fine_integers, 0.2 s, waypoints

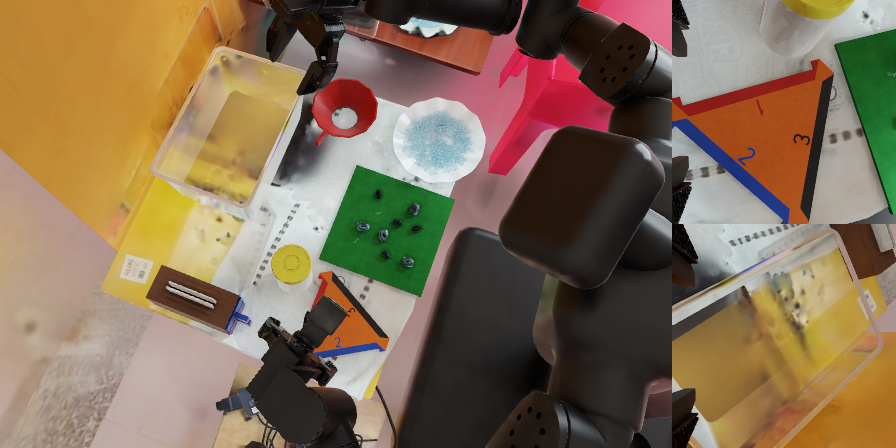R 551 -282 192, 35 49 -80, 82 -58 1, 77. L 366 156 69, 2 -32 -95, -94 31 -13, 75. Camera 252 300 1317, 10 -29 -95, -95 -32 0
55058,-28204,19203,-24236,-12605,-8187,7704,36588,15618,6941,16964,-24032,4129,7515

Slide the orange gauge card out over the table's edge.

56543,-30325,18786,-25077,-10730,-8663,7232,36815,16072,6270,16278,-25608,2416,5427
